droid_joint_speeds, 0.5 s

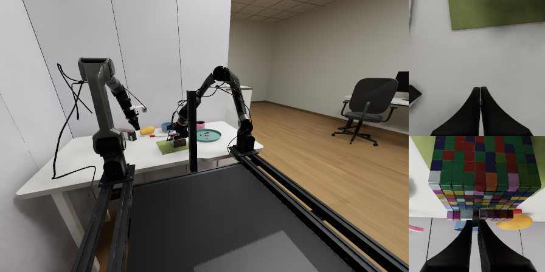R joints 66 112 -52 -84 40 -52, 288 -11 89, 72 9 -69, -12 99 0, 6. L joints -3 101 -65 -16 60 90, 314 219 135, -1 -26 -97, -100 -5 2, 0. Camera -613 165 442, 85 -34 -39, -37 -93 0

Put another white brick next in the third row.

[0.00, 0.00, 0.00, 0.00, 0.00, 0.00, 0.97, 0.00, 0.00, 0.00, 0.00, 0.00, 0.00, 1.00]
